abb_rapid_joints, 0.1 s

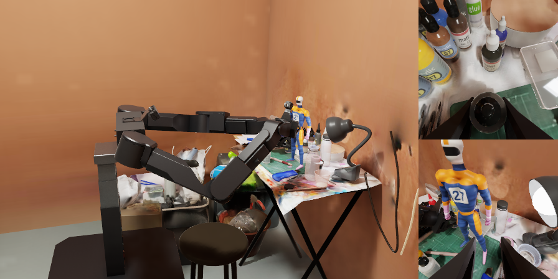R joints -68 24 23 -71 -54 17 55, 779 -169 218, 78 58 -23, 60 -80 1, 31. L joints 81 -7 -71 42 68 28 -47, 867 80 39, 75 -7 -66, -10 -99 0, 34. Torso joints 221. Base. Camera 86 -1721 771, 19 92 -34, 98 -21 0
T_ROB_R: MoveAbsJ [-67.7,23.9,22.9,-70.9,-54.1,16.7,54.7], vmax, fine, tool0;
T_ROB_R: g_MoveTo 30.5;
T_ROB_L: MoveAbsJ [81.0,-6.6,-71.4,42.4,68.1,27.6,-47.0], vmax, fine, tool0;
T_ROB_L: g_MoveTo 34.2;
Set_torso [221.0];
Set_base [0.0,0.0,0.0];

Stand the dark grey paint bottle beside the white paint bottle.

T_ROB_R: g_MoveTo 31.9;
T_ROB_L: MoveAbsJ [82.3,-6.7,-71.4,44.4,68.1,28.7,-48.4], vmax, fine, tool0;
T_ROB_L: g_MoveTo 23.2;
